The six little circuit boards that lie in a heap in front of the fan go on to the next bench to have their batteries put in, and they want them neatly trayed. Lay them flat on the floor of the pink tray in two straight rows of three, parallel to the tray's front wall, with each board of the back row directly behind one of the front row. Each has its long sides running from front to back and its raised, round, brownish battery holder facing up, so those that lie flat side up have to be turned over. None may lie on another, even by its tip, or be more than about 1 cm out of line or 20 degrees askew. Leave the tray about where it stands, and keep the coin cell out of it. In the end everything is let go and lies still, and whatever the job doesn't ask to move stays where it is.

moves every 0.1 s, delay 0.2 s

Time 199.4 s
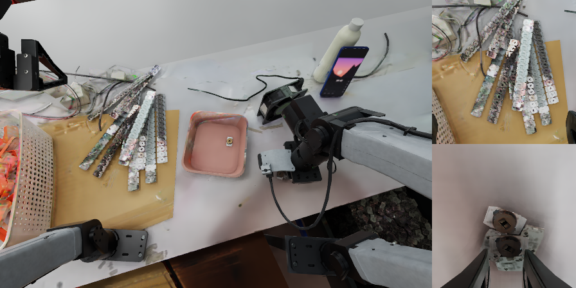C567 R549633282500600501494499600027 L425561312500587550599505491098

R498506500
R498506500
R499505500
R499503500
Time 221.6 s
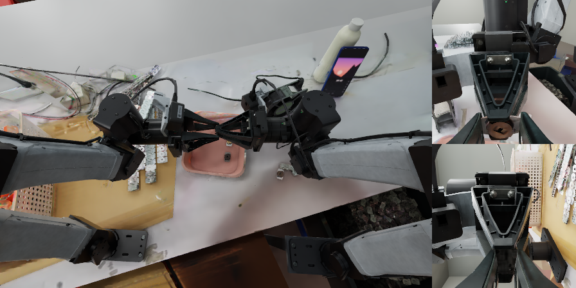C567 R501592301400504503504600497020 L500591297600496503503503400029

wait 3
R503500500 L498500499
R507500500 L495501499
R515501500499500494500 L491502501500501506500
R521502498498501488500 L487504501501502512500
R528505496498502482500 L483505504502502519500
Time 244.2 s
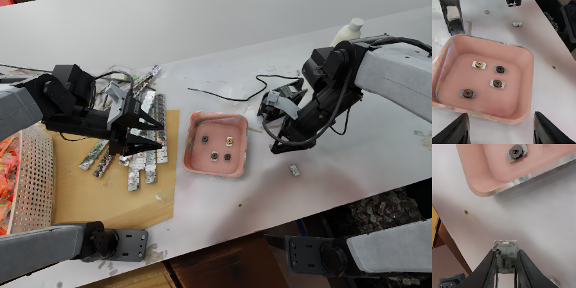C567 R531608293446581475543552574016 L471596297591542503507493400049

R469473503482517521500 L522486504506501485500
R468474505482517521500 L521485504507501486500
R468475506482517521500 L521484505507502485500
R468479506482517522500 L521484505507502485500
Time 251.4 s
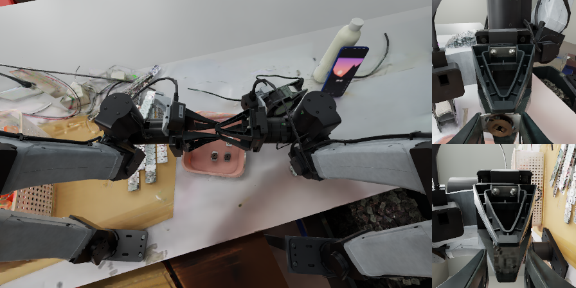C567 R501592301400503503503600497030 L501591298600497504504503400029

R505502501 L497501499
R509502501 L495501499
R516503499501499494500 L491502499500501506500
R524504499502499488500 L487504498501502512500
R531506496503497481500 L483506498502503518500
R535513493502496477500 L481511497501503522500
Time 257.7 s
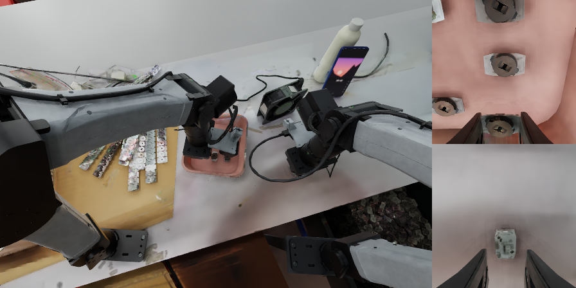C567 R552632289502600502595498530030 L493631299505600501482502402029

R501512496 L497512497
R501512497 L497512498
R501511497 L497511498
R501509497 L497509498
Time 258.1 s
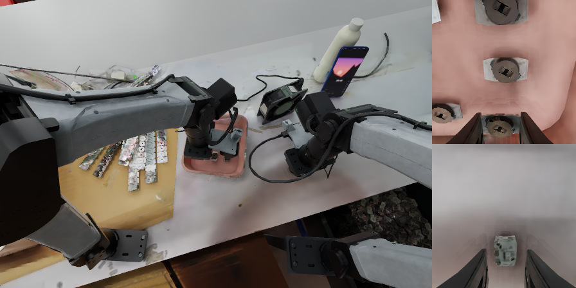C567 R552634289502600502595498530030 L493633299505600501482502402029

R501507497 L496507498
R501506497 L496505498
R501506496 L496505497
R501506495 L496505497
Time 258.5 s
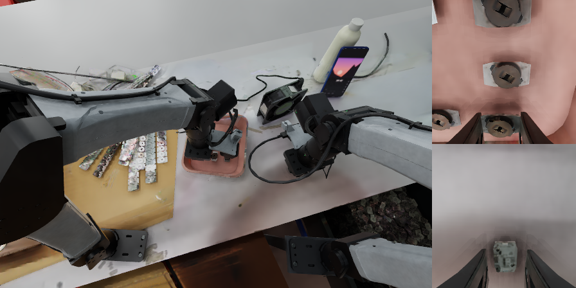C567 R552635289502600502595498530030 L493634299505600502482502402029

R501505496 L496505497
R500502498 L497504498
L498502499
hold
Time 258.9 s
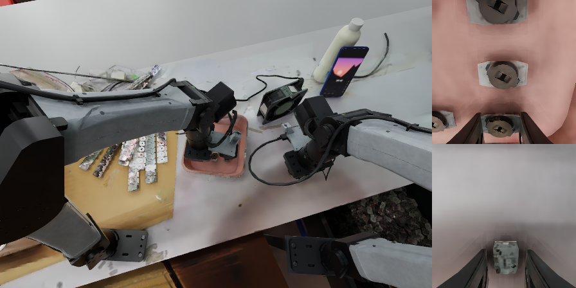C567 R552636288502600501595498530030 L493635298504600501483502402029

hold
hold
hold
hold
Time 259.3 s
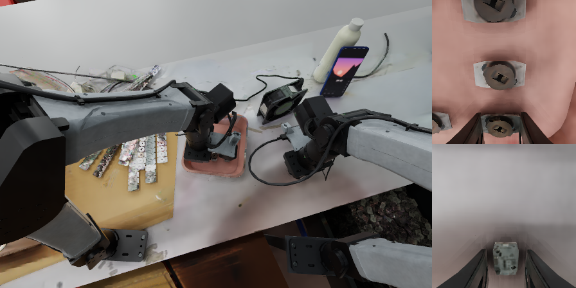C567 R552636288502600502595498530030 L492635298504600501483502402029

R500500500500500500485 L500499501500500500514
R500500500500500500485 L500499501500500500511
R500500500500500500491 L500499501500500500506
hold
hold
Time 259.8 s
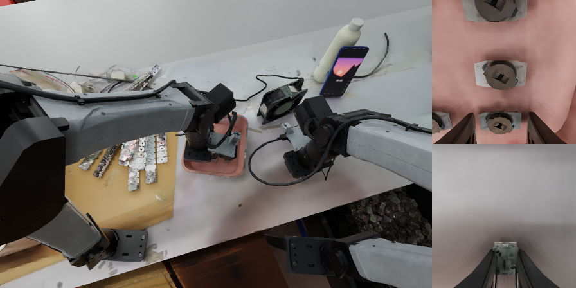C567 R552636288502600502595498530017 L492635298504600501483502402041

hold
R500495500500500500494 L500494500
R500490500500500500494 L500489500
R497479500499501506494 L500480501500500494500
R495469501498502512504 L501470502500499487500
R488458506498503519500 L501460501500499480500
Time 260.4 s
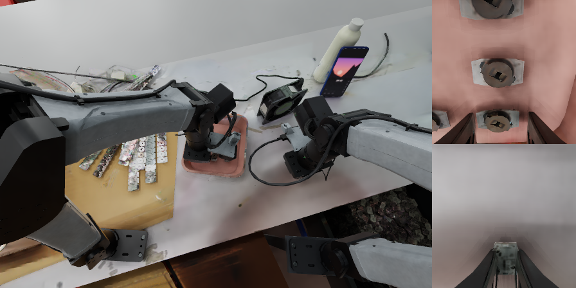C567 R552636287502600500595498530016 L492635298503600500483501402041

R483454506497503523500 L498456499499499475500
R476455502496503526500 L497460497498500473500
R471457499495502527500 L500465495497501472500
R468460498494503528500 L502469495497502471500
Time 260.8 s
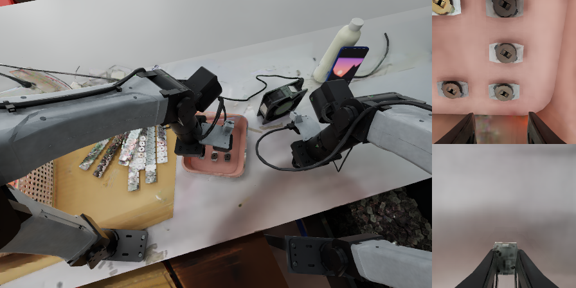C567 R549624291483599500595516526016 L490622299523597502487505401041

R465461501494503529500 L504470495498502470500
R463463503494504530500 L505470496499502469512
R462466504494504530500 L506469497500502469512
R461469504494504530500 L506469498501503468507
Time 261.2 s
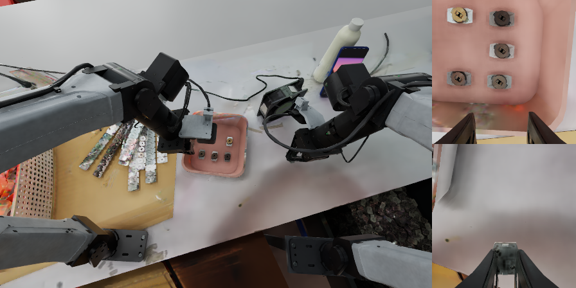C567 R541613292459591497589541522016 L487614298545589499492504400045

R461469506494505530500 L506469498501503468500
R460469508494506530500 L506469498502503467500
R459469511494506530500 L507468498502503467500
R459470513495506530500 L507468498503503467500
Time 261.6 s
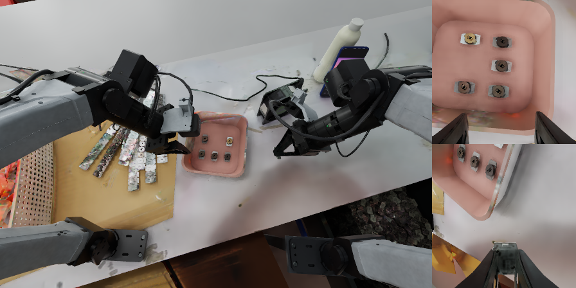C567 R532607293437577494576563516016 L485608298567575499495503400051

R457471513496506531500 L507466498503502467500
R457473512496506531500 L509466498503502467500
R458475511495506531500 L510464498504502466500
R458474512495506531500 L515466499504502466500
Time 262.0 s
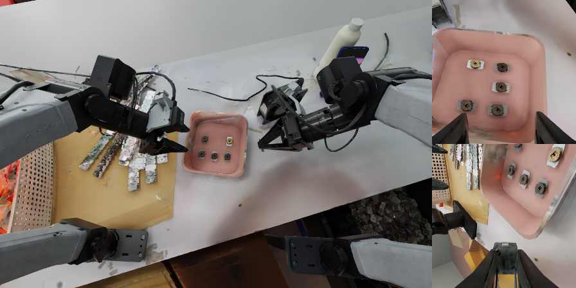C567 R521601296419558495558581510016 L484602297584555500498502400051

R460472513497505531500 L517469499504501467500
R470471513500504525500 L515472501504501474500
R474468514502503523500 L514473503505501477500
R477468515504502521500 L514472505506502479500
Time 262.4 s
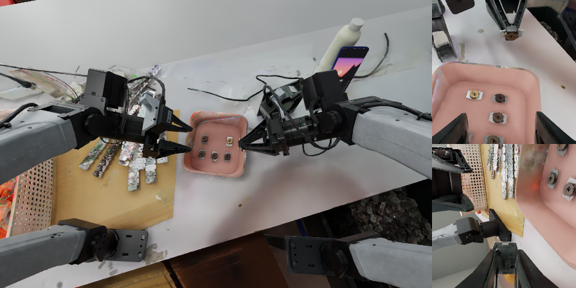C567 R511601296407538497538593498016 L486599296595532502502500400051

R478471510504501519500 L513477502506502480500
R480473509504501517500 L512477501506502482500
R485476509504501514500 L509479502506503486500
R488479508504500513500 L507479502507503487500
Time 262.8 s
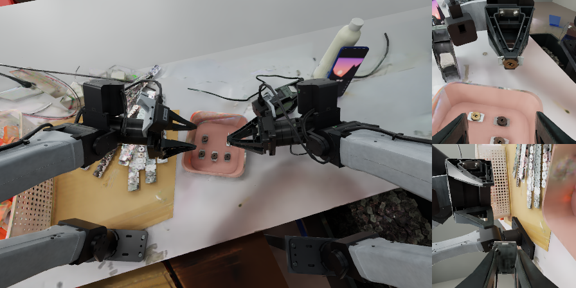C567 R506598299403523500523597496016 L489597297599517504505499400051

R489480506504500512500 L507481501507503488500
R489481504504500512500 L506486497506502487500
R488482503504500513500 L506486497506502487500
R490482503504501512500 L505483498507502488500
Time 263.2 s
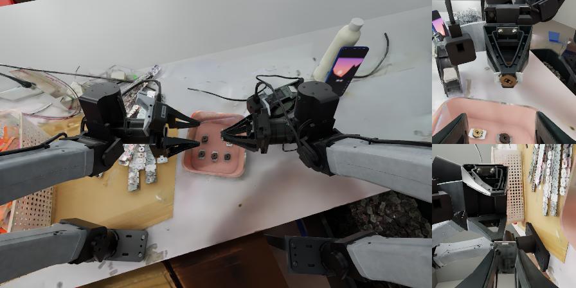C567 R502597300401513501513599493016 L490596298600506505505497400051

R493482504505502510500 L504479498509502490500
R496481503506502507500 L502478497510502493500
R498483503507501505500 L501483495509502495500
R499488503505501504500 L501489495507502497500
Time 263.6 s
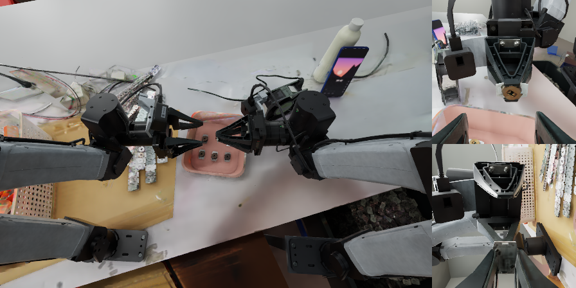C567 R501595300400506501506600493016 L491594299600499506506498400051

R499490503504501503500 L500492495505502498500
R499492503504501503500 L500494496504502499500
R499494502503501502500 L500496498503501499500
R499496502 L500497499
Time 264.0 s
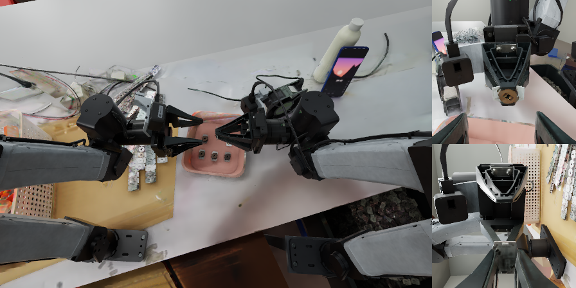C567 R501593300400504502504600496016 L491592298600497504504502400051

R499497501 L500498499
R500499501
hold
hold
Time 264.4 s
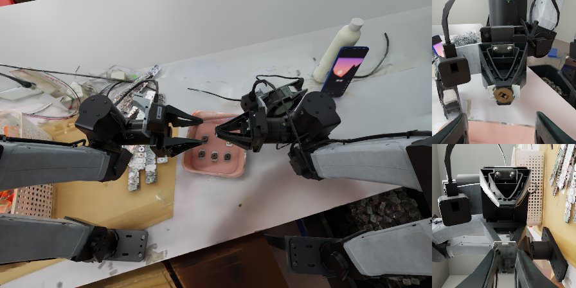C567 R501592301400503502503600497016 L491592298600496503504503400051

hold
L507499500
L513499499
L515499500
L513498504
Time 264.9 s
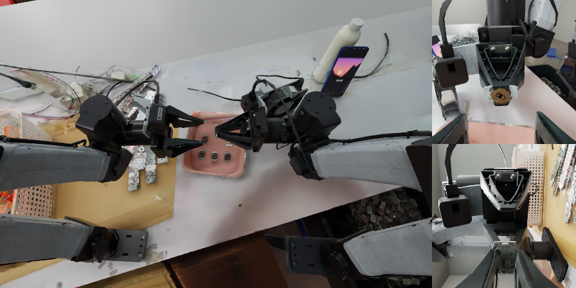C567 R501592301400503502503600498016 L493591296600496501501503400051

L509498507500497500500
L509498509500497500500
L509498509499497500500
L508499509499497500500
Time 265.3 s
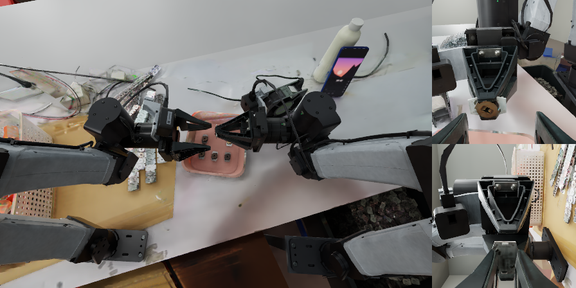C567 R501592301400503502503600498016 L496591295600496500501504400051

L507501509499497501500
L507502509499497501500
L506502509499497501500
L505502509
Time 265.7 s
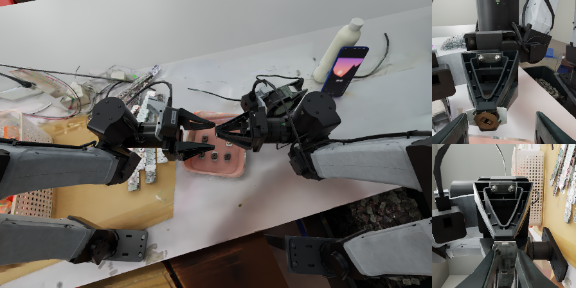C567 R501592301400503502503600498016 L499591295600496501501504400051

L504502509
L503501509
L502502508
L502502508
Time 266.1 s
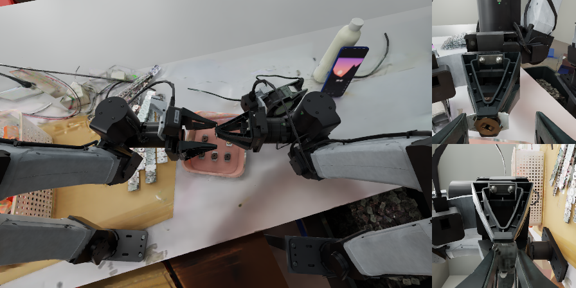C567 R501592301400503502503600497016 L499591295600496501501504400051

L502502508499498500473
L501502507499499500473
L501502504499499500486
hold
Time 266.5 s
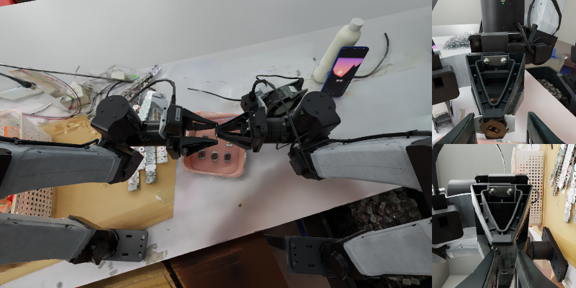C567 R501592301400503502503600497016 L500591297600496504504503400029

hold
hold
L500501499500500500506
hold
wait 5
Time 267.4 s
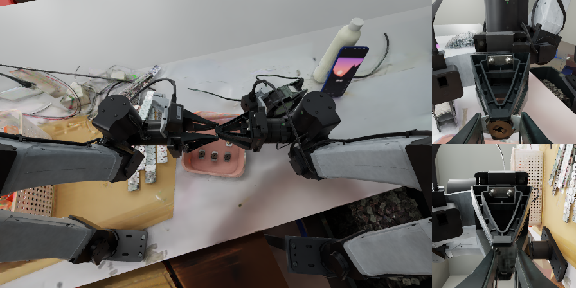C567 R501593301400503502503600497016 L500591297600496504504503400029

hold
R500498500501500500514
R499498500501500500513
R500499500501500500508
hold
R501500498
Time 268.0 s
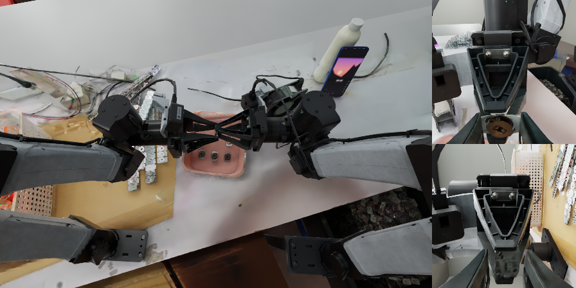C567 R500592301400503503503600497028 L500591297600496503503503400029

R501500498
R504500498 L497499501
R507500498 L494500501
R513501497500500497500 L490502502501501507500
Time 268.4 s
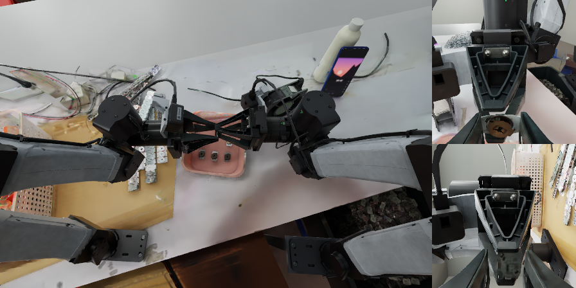C567 R500592301400503503503600498028 L500591297600496503503503400029

R519502497500502493500 L487505503501502514500
R526502497501503490500 L486510508501502521500
R529506496500504488500 L488518510500502526500
R529514494496503486500 L492532508496503530500
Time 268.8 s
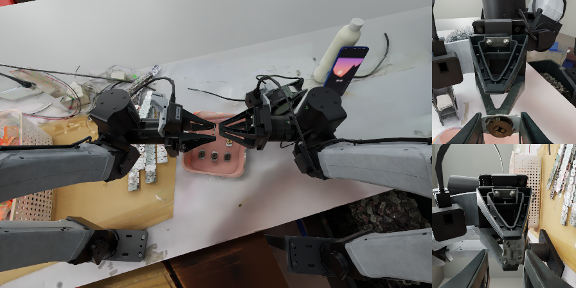C567 R505589301400506506507600503028 L498590299600504504503508400029

R529518494494503485500 L493539506494502533500
R529517492494503485500 L494539504495502534500
R530516489495503485500 L495539501496503534500
R530516488495503485500 L497538498496503533500
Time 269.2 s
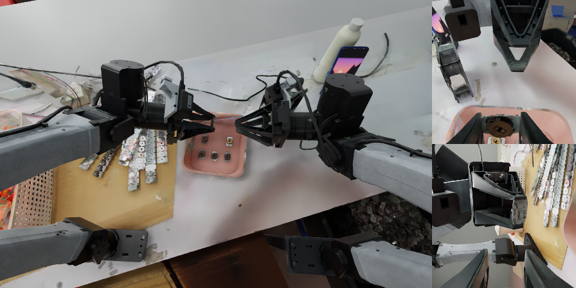C567 R513589302403519513520598505028 L499595305595530503500511401029

R531514487495503485500 L497534500498503533500
R530513487495503485500 L496530502499502532500
R530511486496503485500 L496527504500502532500
R530510485496503486500 L495526504499501531500
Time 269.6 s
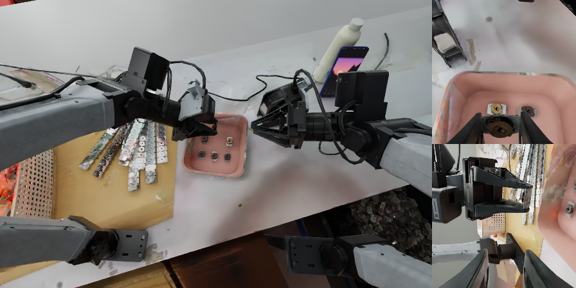C567 R522591301407533518534594504028 L502605306581558500493509401029

R530508485497504486500 L495526505499501531500
R529507485497504487500 L494525504500501531500
R529506485497504487500 L493524504500501531500
R529504487497504487500 L492524502500501531500
